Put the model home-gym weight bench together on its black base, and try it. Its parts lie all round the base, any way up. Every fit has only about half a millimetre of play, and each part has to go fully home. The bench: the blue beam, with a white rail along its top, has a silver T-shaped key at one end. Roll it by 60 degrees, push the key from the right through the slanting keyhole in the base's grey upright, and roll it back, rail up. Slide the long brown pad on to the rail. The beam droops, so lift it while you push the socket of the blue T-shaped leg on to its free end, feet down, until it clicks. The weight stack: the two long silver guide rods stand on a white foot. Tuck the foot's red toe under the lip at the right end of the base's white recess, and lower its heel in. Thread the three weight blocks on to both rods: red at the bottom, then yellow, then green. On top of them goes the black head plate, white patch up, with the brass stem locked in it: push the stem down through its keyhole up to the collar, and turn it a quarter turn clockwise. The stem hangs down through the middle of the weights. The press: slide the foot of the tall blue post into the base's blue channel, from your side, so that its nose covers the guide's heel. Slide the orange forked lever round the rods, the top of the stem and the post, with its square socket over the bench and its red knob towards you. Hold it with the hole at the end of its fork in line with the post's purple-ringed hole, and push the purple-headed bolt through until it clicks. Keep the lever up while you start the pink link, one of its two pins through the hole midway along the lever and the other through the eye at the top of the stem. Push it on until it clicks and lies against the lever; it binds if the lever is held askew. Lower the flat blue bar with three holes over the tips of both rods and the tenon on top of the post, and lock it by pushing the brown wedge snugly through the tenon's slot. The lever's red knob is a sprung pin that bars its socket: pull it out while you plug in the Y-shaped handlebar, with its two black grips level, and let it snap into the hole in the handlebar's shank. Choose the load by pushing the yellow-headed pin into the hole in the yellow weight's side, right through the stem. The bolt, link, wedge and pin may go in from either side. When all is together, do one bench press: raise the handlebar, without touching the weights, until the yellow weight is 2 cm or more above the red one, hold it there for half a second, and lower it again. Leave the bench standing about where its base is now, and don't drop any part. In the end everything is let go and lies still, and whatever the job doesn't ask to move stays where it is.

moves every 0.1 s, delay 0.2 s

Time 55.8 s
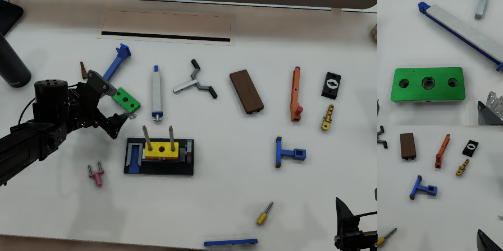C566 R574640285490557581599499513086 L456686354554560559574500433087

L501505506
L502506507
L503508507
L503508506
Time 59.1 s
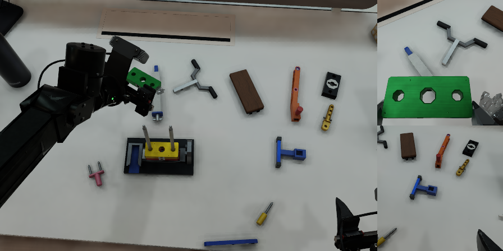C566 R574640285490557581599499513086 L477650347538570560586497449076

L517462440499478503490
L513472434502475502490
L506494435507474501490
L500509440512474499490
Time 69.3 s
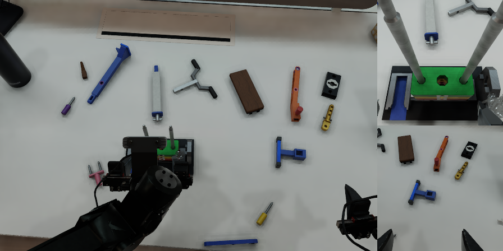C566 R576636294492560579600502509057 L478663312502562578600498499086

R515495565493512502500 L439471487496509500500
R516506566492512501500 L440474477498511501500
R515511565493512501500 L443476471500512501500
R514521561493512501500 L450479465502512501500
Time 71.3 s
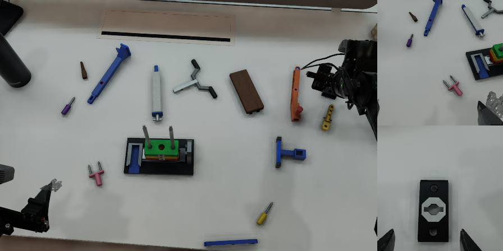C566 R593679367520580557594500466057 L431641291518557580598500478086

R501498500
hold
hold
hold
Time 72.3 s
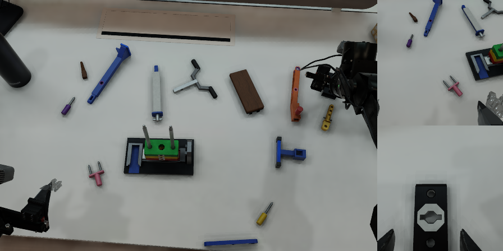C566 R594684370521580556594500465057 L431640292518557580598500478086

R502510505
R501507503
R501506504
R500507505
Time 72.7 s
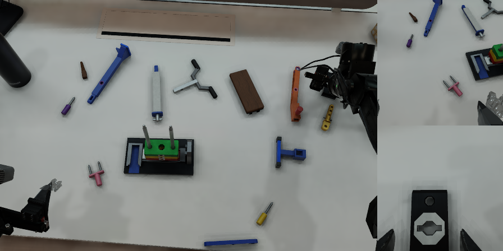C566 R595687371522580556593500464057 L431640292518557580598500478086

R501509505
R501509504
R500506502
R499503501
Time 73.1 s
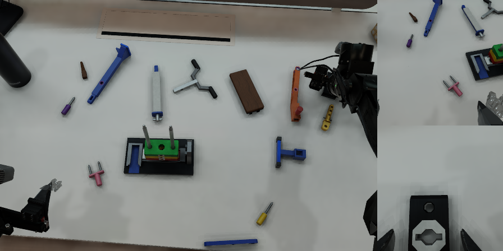C566 R596689373522579557593500464057 L431640292518557580598500478086

R499502501
R498502500
R498503500
R498504500
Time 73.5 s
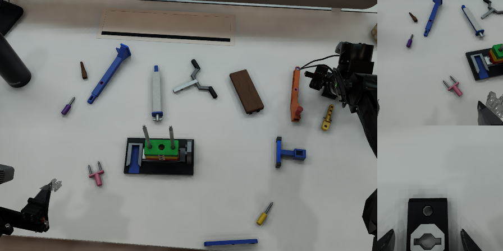C566 R596688373522579557593500464057 L431640292518557580598500478086

R499503500
hold
hold
hold
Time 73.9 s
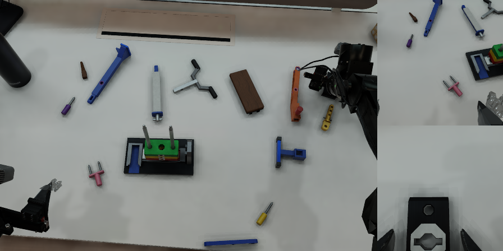C566 R596689373521580557594500465057 L431640292518557580598500478086

hold
R500501499500499500460
R500500499500499500460
R500500500500500500460
R500499500500500500465
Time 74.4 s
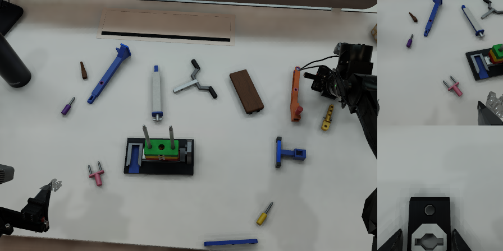C566 R595690373521580557594500466036 L431640292518557580598500478086

R500499500500500500465
R500498500500500500465
hold
hold
hold
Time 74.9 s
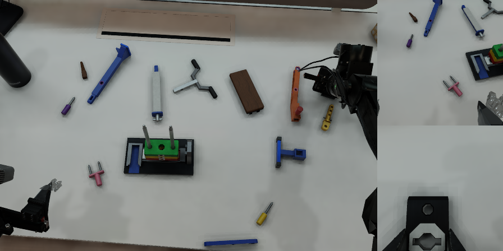C566 R595690373521580557594500466036 L431640292518557580598500478086

hold
R492487500501499502490 L512492505500505497500
R483474500502498505490 L524484510500510494500
R465460496502496510490 L542473515500519489500
R449450495504494514490 L554467516500524486500
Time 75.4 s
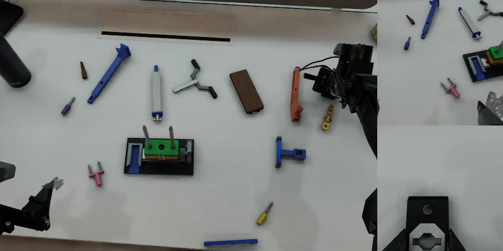C566 R594688372518581556594502466036 L435637294524556579596498472086

R437450488503493517490 L563463514500528484500
R434453483502493518490 L566462512499529484500
R436458477499493519490 L568462508499531484500
R437460473498492520490 L570463504498532484500
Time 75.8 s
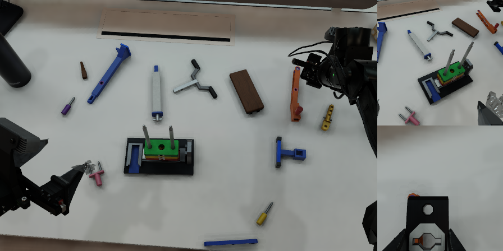C566 R573669370499580560594521475036 L458623300559549565579481442086

R439461468497492520490 L568468499497530484500
R439461465496492520490 L565472496497529486500
R440461460495492519490 L552483496497521490500
R442462457494491519490 L540491497498514493500
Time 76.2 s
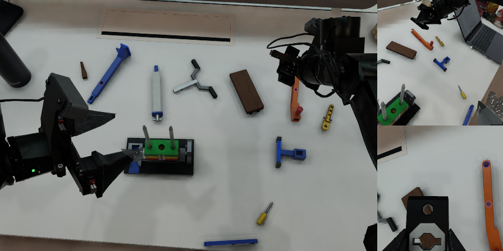C566 R550654360474578557589543483036 L484610301587536534546467417086

R446463453493491519490 L520497498498506496500
R448463450492491519490 L507498499499502498500
R452464446491490519490
R453464443490490519490
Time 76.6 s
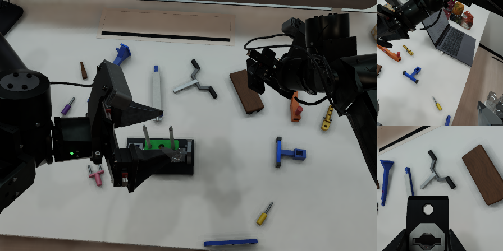C566 R529639344451573548578561488036 L494608300592531523533463413086

R458465441489490518490
R460466438488489517490
R465468438487489516490
R470470439487489514490
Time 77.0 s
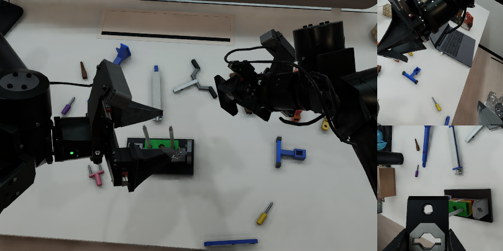C566 R513625323431564533564576489036 L494608300592531523534463413086

R479477451489491511490
R485484462491493509490
R492493479495496505490
R495497491497498503490
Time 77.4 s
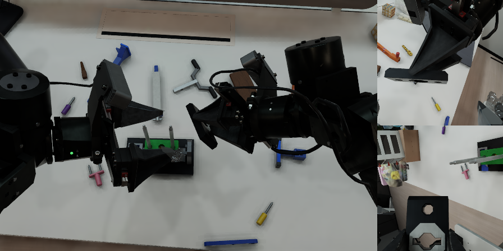C566 R504615304419556518554583485036 L494608300593531522533463413086

R497499497
R498500497
R498499498
R497498498
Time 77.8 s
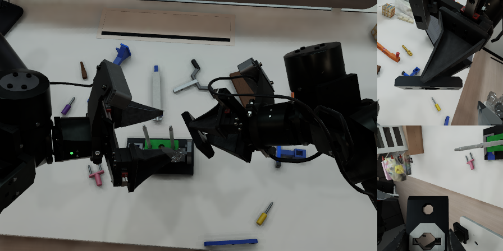C566 R503615303418556516553583484036 L494608300593531522533463413086

R498498499
R498499499
hold
hold
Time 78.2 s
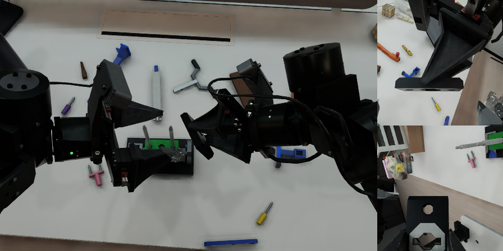C566 R503614302418554515552584484036 L494608300593531522533463413086

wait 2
L507503502
L514506504
L514507506
L511506507
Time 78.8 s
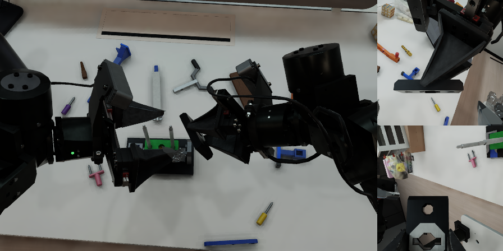C566 R502614302417554515552584484036 L496609300593530521532462413086

L510505507
L509505506500500500500
L508503505
L507502504
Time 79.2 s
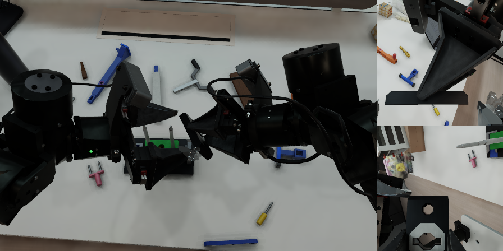C566 R502614302417554515552584484036 L500611301593531521532462413086

L508502504
L507503505
L506503505
L503502504
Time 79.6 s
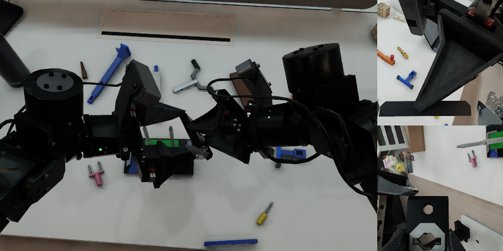C566 R502614302417554515552584484036 L503612302593530520532461413086

L501501503
L500501503
L500501503
L500501502
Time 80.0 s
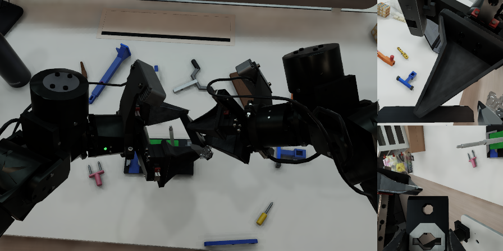C566 R502614302417554515552584484036 L504612302593530521532462413086

L500501502
hold
hold
L501500500501500500460
L500500500501500500460
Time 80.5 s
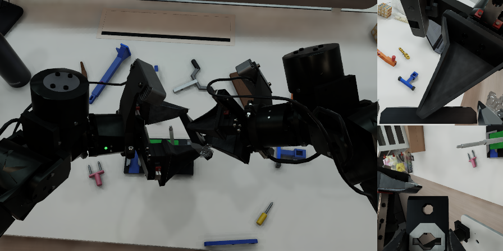C566 R502614302417554515552584484036 L504612303593530521532462413086

L500501501500499500460
L500501501500499500460
L500501501500499500460
hold
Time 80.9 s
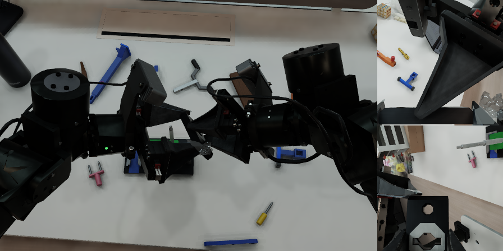C566 R503614302418554515552584484036 L504612303593530521532462413076

hold
hold
hold
R500499500500499500514
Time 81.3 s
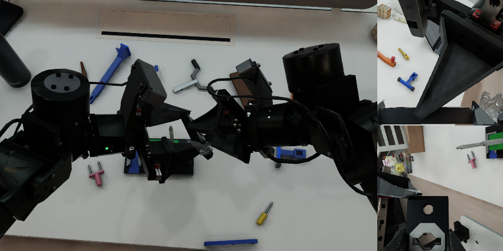C566 R503614302418555515552584485036 L504612303593530521532462413076

R500499499500499500514
R500499500500499500512
R501503502 L500498497
R502504502 L500498497
R502504502 L500498497
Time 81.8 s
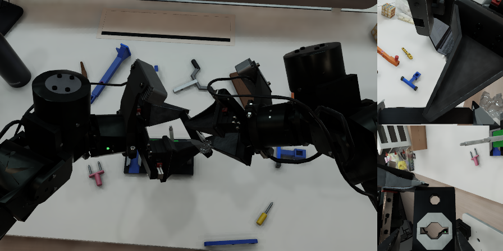C566 R502613301417553514551584485049 L504613303592531523534462414076

R501503502 L500498498
R511497501 L500498498
R521489499
R526484497
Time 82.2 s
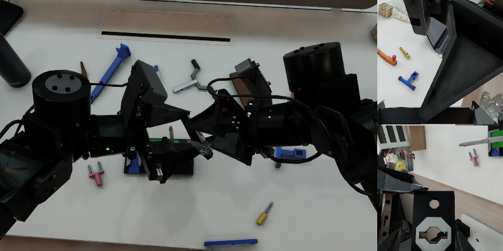C566 R503614301417554514553584485049 L504612303593530522533462414076

R524483494
R514488493
R505494495
R500498496
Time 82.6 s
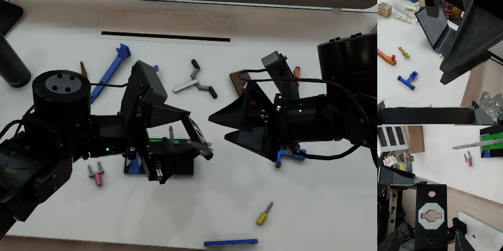C566 R512609302418555515553583485049 L504612302593530522533462414076

R500497497
R500497498
R500497498
R500498498
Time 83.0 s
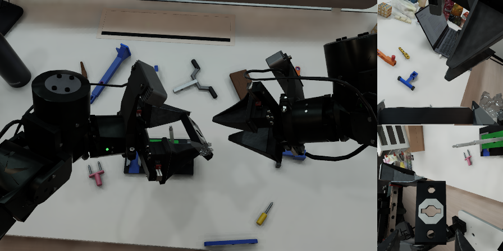C566 R512609301418555515553583485049 L504612302593530522533462414076

R500498499
hold
hold
hold
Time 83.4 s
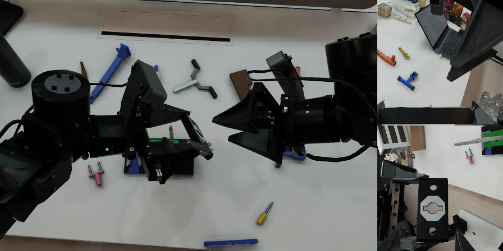C566 R512608301417554514552584485049 L504612302593530522533462414076

R508501507509498496500 L487503503501495502490
R516502514517495491500 L473506505502490504490
R523513524527490485488 L454513507502482508490
R525525529533486480488 L442519507501478510490
R525532531535483476492 L434524504501475512490
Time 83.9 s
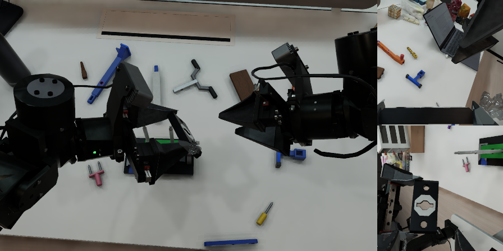C566 R517608305421558520559580505044 L495613303589533532543466417076

R526532531535481475500 L431527500501474513490
R526533530533479474500 L431530495500474513490
R527533529532478473500 L431532492500474514490
R528534528530477472500 L433534487499474514490
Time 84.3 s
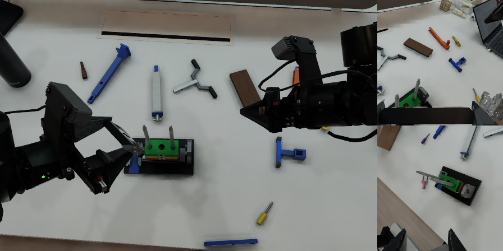C566 R526619315434569529572549548037 L469621303568543559572476435076

R529533528529476471500 L434535484498474514490
R530533526527475470500 L439535481497476513490
R531533524525474469500 L444535480496478513490
R532532522522473468500 L457530483496483511490
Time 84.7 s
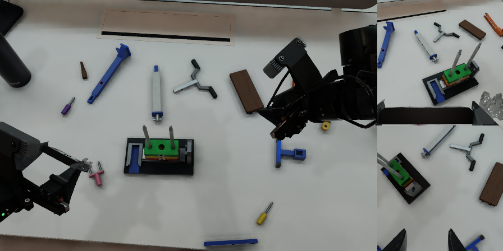C566 R537631324450578537562503579037 L444632297538552577592490461076

R533532521520472467500 L467524486497487508490
R534532519517471466500 L482515493498492505490
R535532518515471466500 L492508498498496503490
R535532515512470466500 L497505501
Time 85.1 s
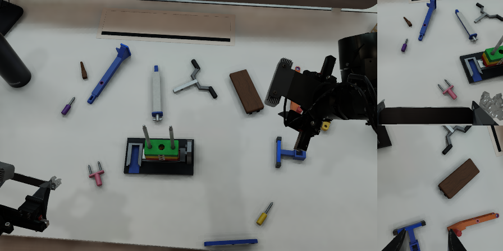C566 R549643330468585542524465591037 L432639291519556580597499477076

R536531514511469465500 L498505501
R537531512508469465500 L498505501
R537531511506469465500 L498504501
R538532509502468465500 L498503501
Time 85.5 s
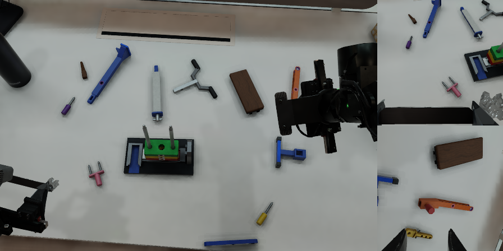C566 R562654334487589544471454584037 L431640292518557580598500478076

R538532507500468465500 L499503500
R538535505498469465500
R538537504496469466500
R531534504496476473500
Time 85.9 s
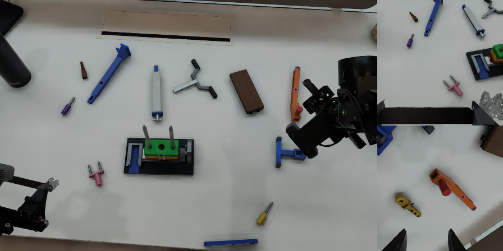C566 R575666336506590542426476562037 L431641292517558580598500479076

R524531503496483480500
R513518503498491489500
R506507501499497495500
R504501500
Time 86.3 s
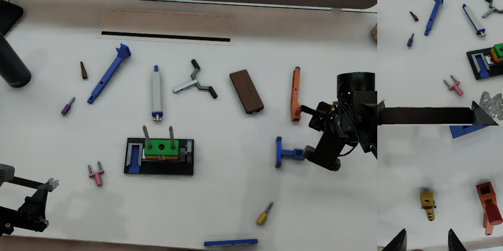C566 R583677337517590540409498542037 L431641292517558580598500479076

R503501500
R503501499
R503501499
R503501500
R502501500
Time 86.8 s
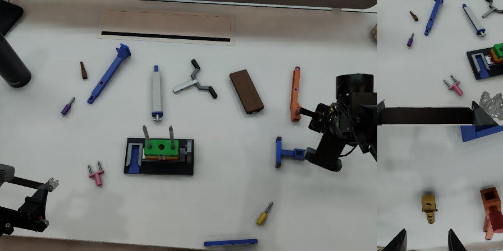C566 R584677337518590541409499541037 L431641292517558580598500479076

hold
hold
hold
R501510503
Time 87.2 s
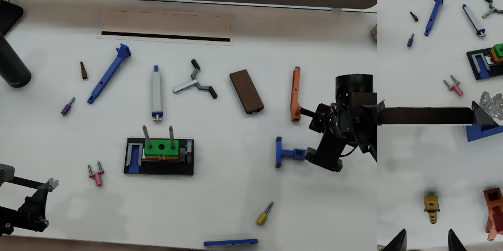C566 R584677337519589541409500542037 L431641292517558580598500479076

R502518505
R501517505
R501514505
R502511506
R502511505
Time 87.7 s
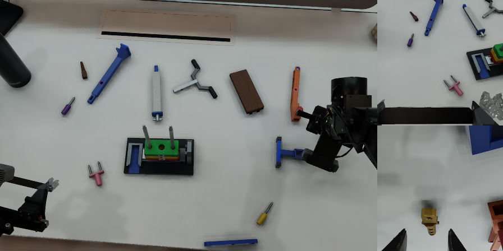C566 R584683339519590540409500542037 L431641292517558580598500479076

R501509504
R500505504
R500505504
R500506504
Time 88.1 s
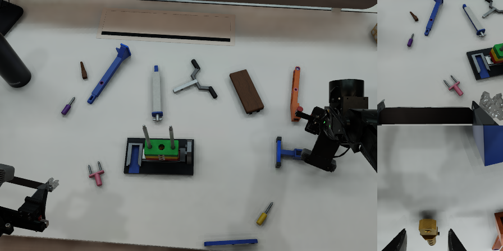C566 R585687340519590540409500542037 L431641292517558580598500479076

R501506504
R501506504
R500503504
R499500503
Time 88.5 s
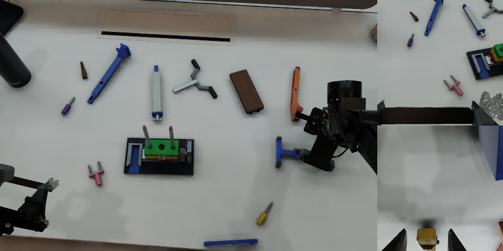C566 R586689341519590540409501542037 L431641292517558580598500479076

R499499502
hold
hold
R499500501500499500464
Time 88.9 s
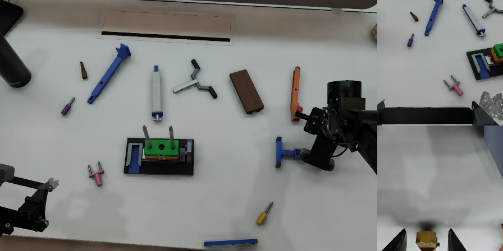C566 R586690341519590540409501542037 L431641292517558580598500479076

R499500501500499500464
R499500500500499501478
R499500500500499501485
R499500500500499501485
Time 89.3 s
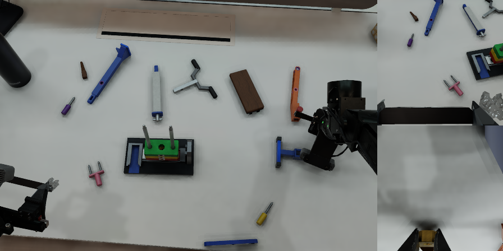C566 R586689341519590540409501542016 L431641292517558580598500479076

R499500500500500500485
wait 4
R495487499502505505490 L515499505499505495490
R489473498503511510490 L529498510498511491490
R479464495505522519490 L551496513496518484490
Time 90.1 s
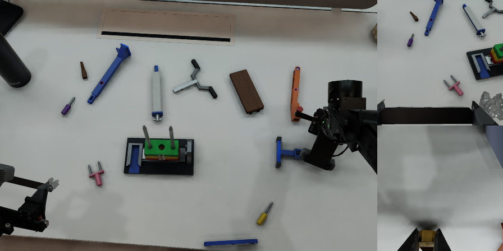C566 R585689341518590540410499543016 L432641292519558579597499477076

R471461495508530525490 L565494513494523481490
R467469492506534530490 L576495508491526478490
R467474490505535531490 L579496503489527478490
R469477488502536532490 L580497494487527478490
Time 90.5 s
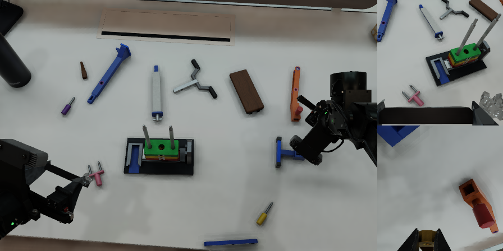C566 R576677339507590543431473568016 L455641296551558564585476454076

R469478488501536532490 L580497489486527479490
R468480488498535533490 L574498482484526481490
R468481487497535533490 L569499478484525483490
R469481485494535533490 L552499478486521487490
